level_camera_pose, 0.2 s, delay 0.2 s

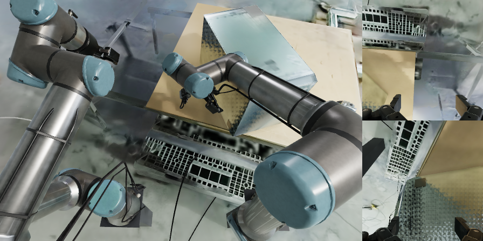R 162 712 510, 64 77 4, -6 0 100, 87. L -271 502 546, 10 88 46, -97 -2 23, 88. Camera 933, 0 86 51, 100 0 0
R541678378564577504494500600087 L432625386510588546403498523088

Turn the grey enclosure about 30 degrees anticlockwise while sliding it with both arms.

L451620407529586541422496563088
